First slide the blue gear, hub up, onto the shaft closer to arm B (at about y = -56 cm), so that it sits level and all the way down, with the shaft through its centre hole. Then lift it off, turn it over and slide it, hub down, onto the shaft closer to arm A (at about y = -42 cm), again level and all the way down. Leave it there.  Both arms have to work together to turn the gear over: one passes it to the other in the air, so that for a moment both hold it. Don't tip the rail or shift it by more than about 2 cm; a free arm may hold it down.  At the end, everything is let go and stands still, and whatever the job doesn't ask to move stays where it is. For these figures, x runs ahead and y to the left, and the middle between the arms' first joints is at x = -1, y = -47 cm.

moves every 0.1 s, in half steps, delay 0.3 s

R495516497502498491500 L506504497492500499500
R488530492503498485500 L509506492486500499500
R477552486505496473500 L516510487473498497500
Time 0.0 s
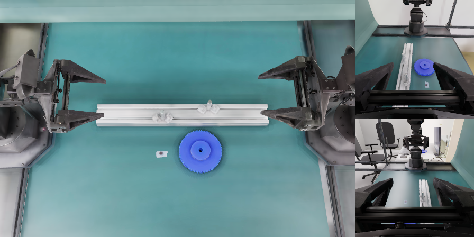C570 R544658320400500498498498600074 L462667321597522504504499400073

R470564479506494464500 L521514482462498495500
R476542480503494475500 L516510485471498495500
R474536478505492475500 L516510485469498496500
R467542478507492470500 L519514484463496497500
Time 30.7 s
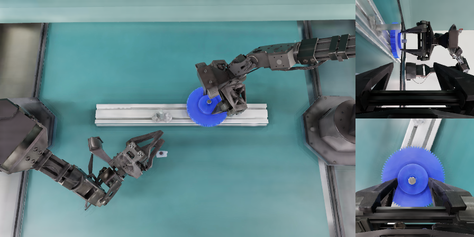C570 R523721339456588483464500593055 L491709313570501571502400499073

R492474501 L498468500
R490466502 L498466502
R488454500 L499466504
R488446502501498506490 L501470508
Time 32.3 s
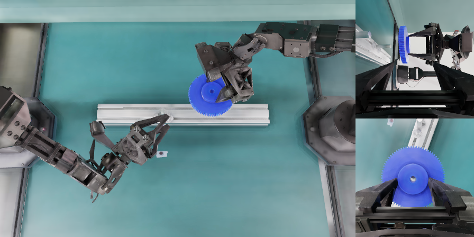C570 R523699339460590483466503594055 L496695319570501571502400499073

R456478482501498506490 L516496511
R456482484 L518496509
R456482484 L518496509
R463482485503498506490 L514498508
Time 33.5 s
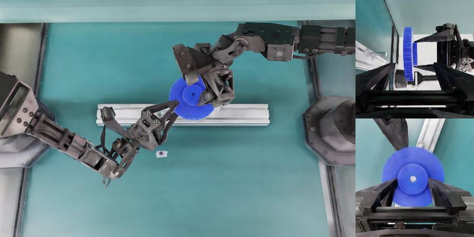C570 R511693334459590483465502594055 L501694327570501571501400500073

R487480494501498506490 L507506495
R489482494501498506490 L507504495
R489482494501498506490 L507504495
R487482494501498506490 L507504495
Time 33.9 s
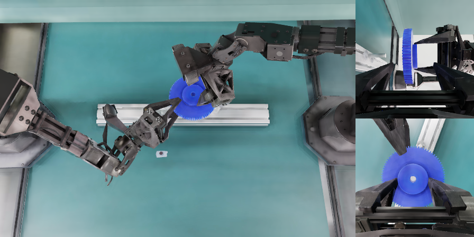C570 R511693334459590483465502594055 L502694328570501571501400500073

R489482494501498506490 L505504495
R487482494501498506490 L507504495
R489482494501498506490 L505504495
R487482494501498506490 L505504495
R487482494501498506490 L505506495
R487482494501498506490 L505504495
R487480494501498508490 L505504495
R487480494501498508490 L505504495
R491484496 L504502497
R491482496 L504500497
R491484496
R491484496
R491484496
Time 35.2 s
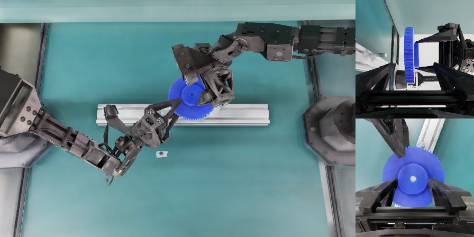C570 R510693334459589483465501594055 L503694328570501571502400500073

R491484496 L504506497500500500482
R491484496 L506512499500500500482
R493484495 L510514498500500500490
R491484496 L508508499
R493484495 L506504501500498498460
R493484495 L502500502500498498460
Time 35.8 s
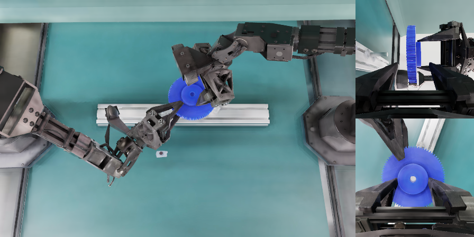C570 R510693334458589483465501594055 L504696328570501571502400499057

R493484495 L500498502500498498460
R491484496 L498500502500500498477
R493484495 L498504502498500500486
R493486495 L498504502498500500486
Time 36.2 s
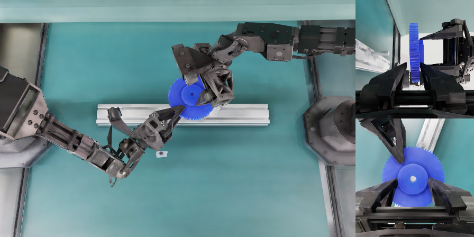C570 R510693334458589483465501594055 L505697327570501571502400499019

R491482496 L498504502498500500486
R491484496
R493486495 L498504502
R493486495 L498502502
R491484496 L498502502
R491482496 L496502503
R493484495 L496502503
R493484495 L496502503
R491482496 L498502502
R491484496 L496502503
R491482496 L496502503
R491484496 L496502503
R491484496 L496502503
R491484496
R491482496 L498504502
R491484496 L498502502
R491484496501500504519
R493486497501500504519
R493486497501500504514
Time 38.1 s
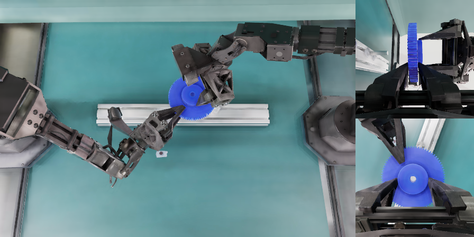C570 R510693334459590483465501594055 L505696327570501571501400499015

R498494498 L500492500
R500494498 L500494498
R500494498 L500494498
R500494498 L500494498
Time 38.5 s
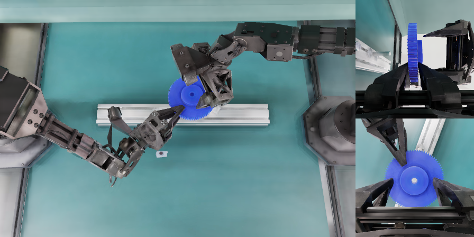C570 R509691334457589483464500593073 L505697328570502571503400500015

R506478501501502508500 L500496498
R511462504503504514500 L502496498
R520458509504512524500 L502496498
R525466512505518528500 L502496498
R527478515508522531500 L485496495509498506490
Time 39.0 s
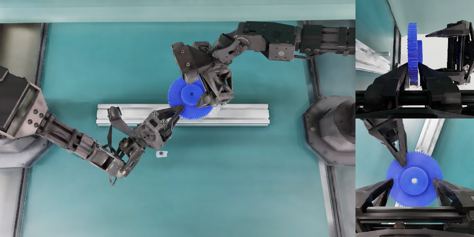C570 R509689334454588484465499594073 L505697328570502571502400500015

R528486517509524535500 L466496494517496515490
R528496517509524535500 L449496489522494522490
R530498517511522535500 L440488483525494524490
R532504518511520535500 L436484481527494525490
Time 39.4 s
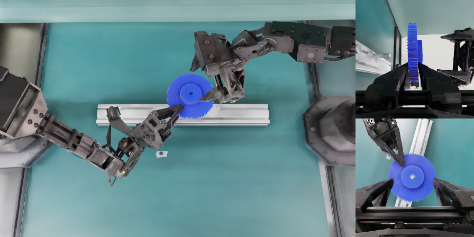C570 R512681336437578493476489597073 L503698329569502572505400497015

R532506520513518536500 L432486486527494527490
R535512524513518536500 L439488487523494526490
R537516526515518536500 L445490488520494523490
R542524529516516534500 L466490490543498547490
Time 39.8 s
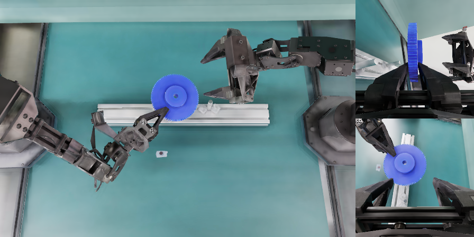C570 R516678339420560507493480598073 L493698327566502575523404482015

R542528531519514535500 L484492493565500575490
R545540532518510533500 L495492497576500592490
R548548538520508531500 L497494496576500594490
R549562544515508524500 L499492494576502592490
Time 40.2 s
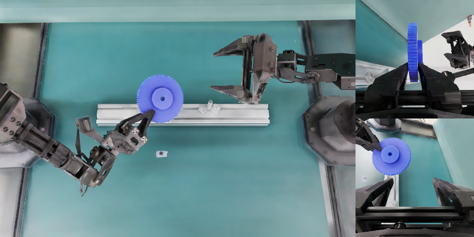C570 R522678344410538521510472595073 L485697326563501577547420463015

R547576542510506519500 L499492494576502592490
R540586539501502514500 L499492494574502590490
R535592534494498511500 L501492494571502585490
R529576523493496505500 L501492494549502558490
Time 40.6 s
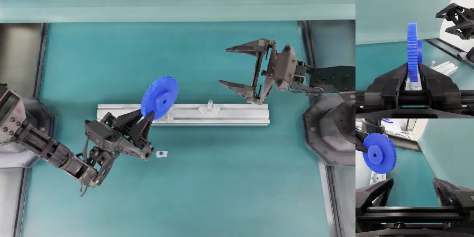C570 R529683350405515529522466591073 L484697326563501578577488438015

R524578518485494505500 L501494494547502554490
R521588514474492505500 L503492493554502563490
R521582514474494505500 L501494494547502558490
R517582513471492509500 L501494494553502565490
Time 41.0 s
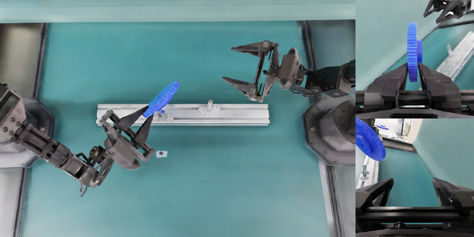C570 R533693357404506528525469592073 L484697326563501578567550445015

R510580508468490512500 L501494494558502571490
R509564506473492509500 L501494494544502553490
R509550504477494508500 L501508494531502535490
R506546499477494508500 L501522494524502528490
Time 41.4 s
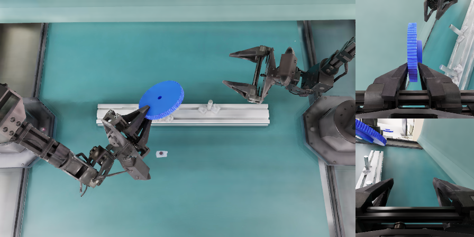C570 R534706360403504523522484596073 L484697326563502578535589470015

R507534497483494505500 L501532494524502528490
R509520494490496500500 L501532494523502524490
R511514492493498497500 L501528494520502521490
R510512490495498497500 L501514492512502512490
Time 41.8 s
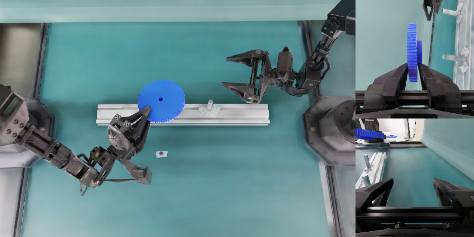C570 R534714362402499520520497598073 L484699326563502578510599490015

R510512490495500497500 L503512493
R510512490495500497500 L503512493
R510512490495498497500 L503514493
R510512488495498495500 L503512493
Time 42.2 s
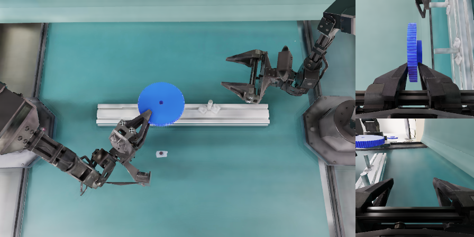C570 R534714363402499519519498598073 L484704326563502578497600500015

R510512490495498497500 L503514493
R510512490495498497500 L505508493
R511510492495500497500 L505502493
R509512492495500497500 L505498493
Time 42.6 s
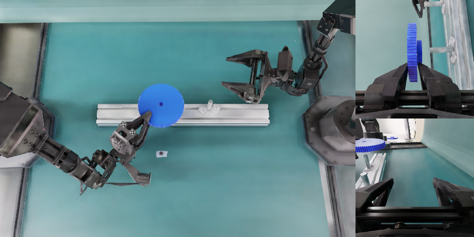C570 R534714363402498520520498598073 L484707326563502577496600501015

R508512490495498497500 L503498493
R510512490495498495500 L504498491
R510512490495498495500 L505496493
R510510490495498497500 L505496493
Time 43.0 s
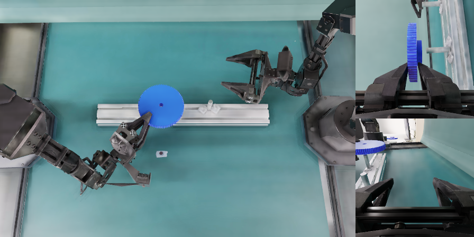C570 R534714363402498520520498598073 L484708326563502577495600502015

R510508490 L503496493
R511508492 L503496493
R511510492495500497500 L505496493
R511510492 L505496493
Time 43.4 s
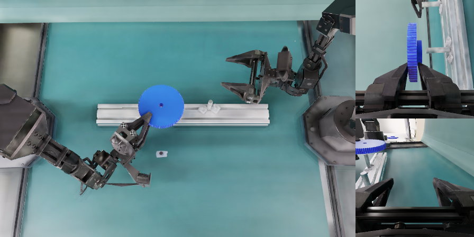C570 R534715363402499519519498598073 L484708326563502577496600501015

R511510492 L505496493
R510510490495500497500 L503496493
R511510492495500497500 L503496493
R510510490495498497500 L503496493
R510512488495498495500 L503498493
R510512488495498495500 L503498493
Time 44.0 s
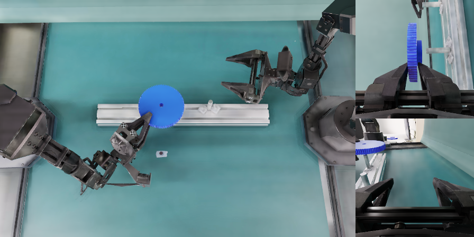C570 R534714363402498520520498598073 L484708326563501577496600501015

R510512490495500495500 L503498493
R510510490495498497500 L503498493
R510510488495498497500 L503498493
R510510488495498497500 L501498496
R510510490495500497500
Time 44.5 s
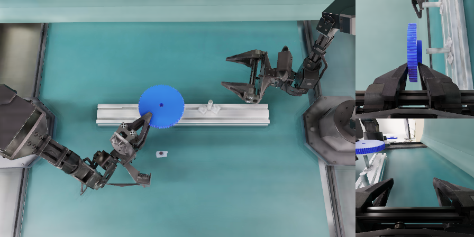C570 R534715363402498520520498598073 L484708326563501577497600501015

R510510490495498497500
R510510488495498495500
R510512490495498495500
R510510490495498497500
R510508490
R510510490
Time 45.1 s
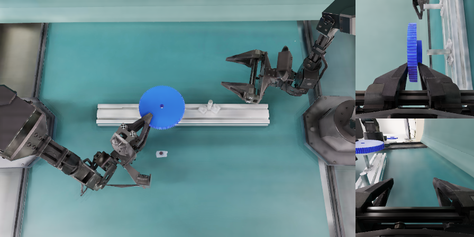C570 R534715363402499520520498598073 L484708326564501577498600501015

R511510492
R511508492
R511510492 L502504498
R511510492495500497500 L502508500
R511510492495500497500 L502510500
R511510492 L500510500
R511510492495500497500 L502512498
R510512490495500495500 L503512495
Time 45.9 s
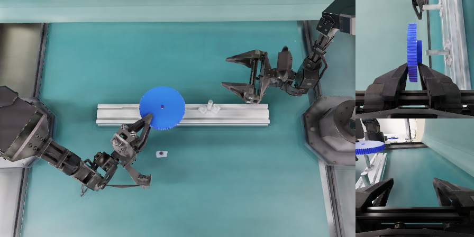C570 R534715363402498519519498598073 L485708325564501577498600501015

R510512490495500495500 L502510502
R510510488495498495500 L501504508
R510510488495498497500 L496504509
R510508488495498497500 L493506507
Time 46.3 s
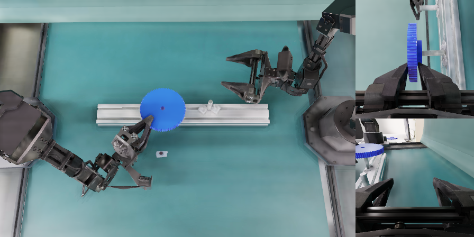C570 R534714363402498520520498598073 L485710325564501577498600501015

R510508488495498497500 L493506503
R510510488495498497500 L493506497
R510510488495498497500 L496506499
R510510488495498497500 L500506502
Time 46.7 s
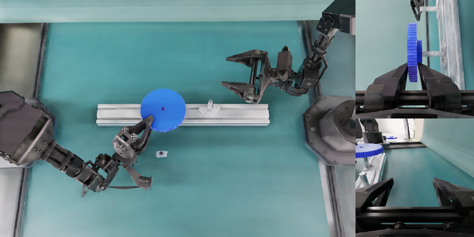C570 R534715363402499520520498598073 L485710325564500577499600500015

R510510488495498497500 L499506504
R510510488495498497500 L499506506
R508510490495498497500 L497506505
R509510492495500495500 L497506505
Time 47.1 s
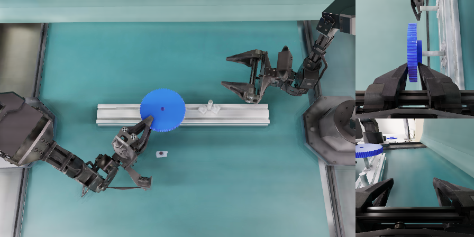C570 R534715363402498520520498598073 L485710325564500577499600501015

R509510492 L497506505
R509508492 L497506505
R508508490 L497506505
R508506490 L499506504
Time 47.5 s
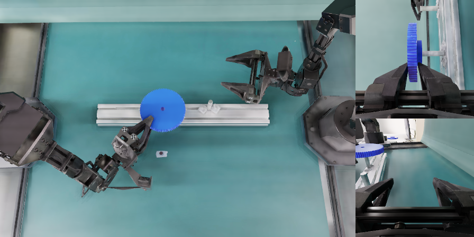C570 R534715363402499519520498598073 L485710325564500577499600501015

R508506490 L497506505
R508506490 L498506502
R508506490 L498506502
R508506490 L497506505
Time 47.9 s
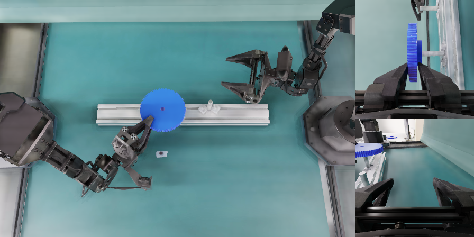C570 R534715363402499520520498598073 L485710325564500577499600501015

R508506490 L498506502
R508506490 L498506502
R508506490 L498506502
R508506488 L495504507
R508506490 L494500511
R508506490 L493500507
R508506490 L491500508
R508506490 L494502511
R508506490 L498502513
R508506488 L499502508
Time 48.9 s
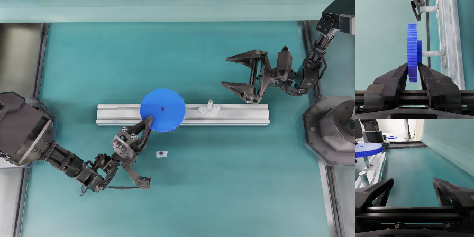C570 R534715363402499520520498598073 L485711325565500576499600501015

R508506490 L499504504
R508506488 L497504505
R508506490 L497506505
R508506490 L497504505
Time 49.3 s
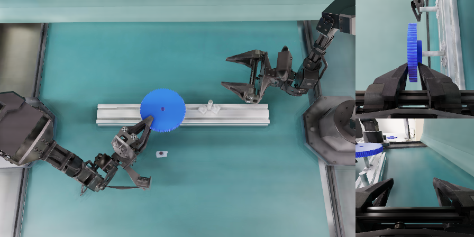C570 R534715363402499520520498598073 L485711325565500576499600501015

R508506490 L497504505
R508506490 L497504505
R508506490 L497504505
R508506490 L497506505
R508506488 L497504505
R508506490 L497504505
R508506488 L497504505
R508506490 L497504505
R508506490 L497504505
R508506490 L497504505
R508506490 L497504505
R508506490 L497504505
R508504490 L495500507
R508506488 L494496509
R508506490 L492496510
R508506488 L492498510
R508506488 L492498510
R508506490 L492500510
R508506488 L493504507
R508506490 L497504505
R508506490 L497506505
R508506490 L499508504
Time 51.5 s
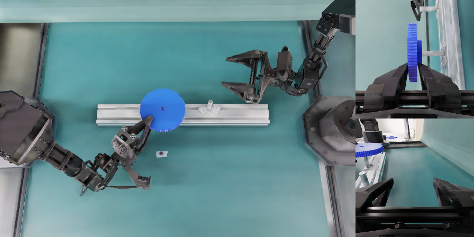C570 R534715363402499520520498598073 L485710325565500576499600501015

R508506490 L499508504
R508506490
R507504493 L502494502
R505504495 L502494502
R505504495 L502494502
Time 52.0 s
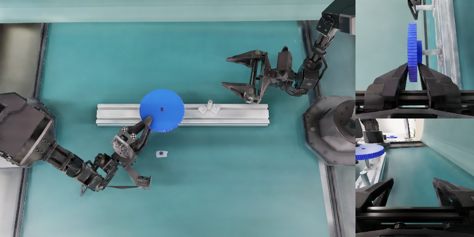C570 R535715363402499520520499598073 L484712325564502577497600500015

R505502495 L500494502
R503504495 L500494500
R504502497 L500496500
R504502497 L500496500
R504502497 L500496500
R504502497
R504502497
R504502497
R504502497
R504502497
R504502497
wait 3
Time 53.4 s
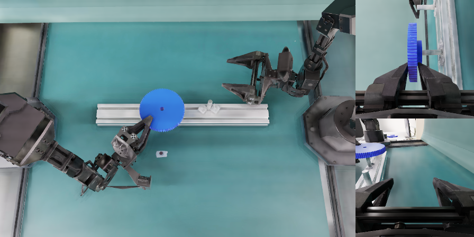C570 R535716362402500520520500598073 L484712325564501577498600501015

L500502500
L500508500
L500514500
L500520500
L500516500
L500516500
L500520500
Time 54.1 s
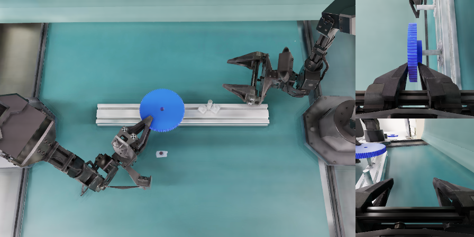C570 R535716362402501519519500598073 L484713325564500577498600501015

L500520500
L500518500
L500518500
L500518500497500507490
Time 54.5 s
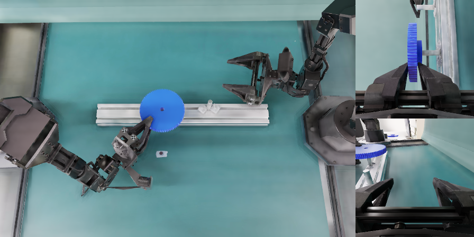C570 R535716362402501519519500598073 L484713325563499577500600502015

L498518500497500507490
L500518500497500507490
L500510500
L498508500
L498508500
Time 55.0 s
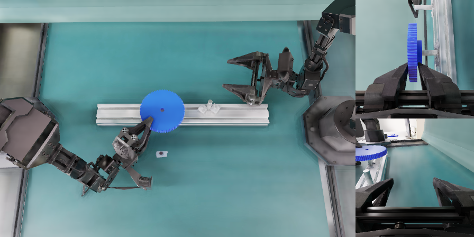C570 R535716362402501519519500598073 L484714325563500577499600501015

L498508500
L498508500
L500508500
L500508500
L500508500
L498508500
L498508500
L498508500
L498508500500500502540
L498508500500500502540
L500506500500500502540
L500506498500502502531
